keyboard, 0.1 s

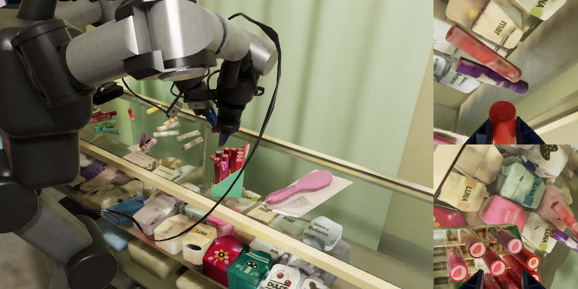R 12 504 948, -20 92 34, 13 -32 94, 27. L 3 557 1126, 49 87 -7, 6 5 100, 15. Camera 648, 0 48 88, 100 1 0

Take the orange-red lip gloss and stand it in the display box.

R> a1 r4 w3 i2 j1 L> a2 r5 s6 e4 l1 x15
